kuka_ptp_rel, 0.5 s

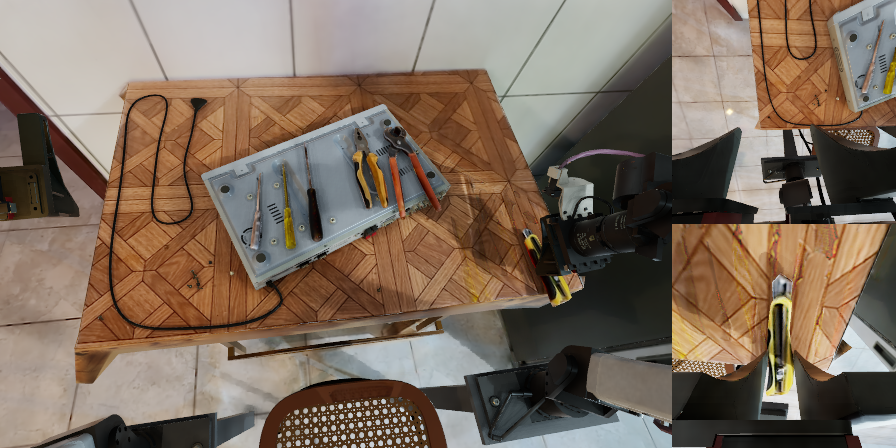R joints -26 78 40 -40 -10 -29, 199 -393 26, 26 6 -96, 9 -100 -4, 31. L joints 12 77 83 -68 6 10, 278 359 229, 48 -1 -87, 1 -100 1, 86. Camera 46 58 589, 44 -12 -89, -13 -99 7

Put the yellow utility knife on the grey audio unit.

R: PTP_REL {A1 16.90, A2 -0.66, A3 20.06, A4 -18.22, A5 5.37, A6 16.31}
R: GRIP(0.0)
L: GRIP(87.0)
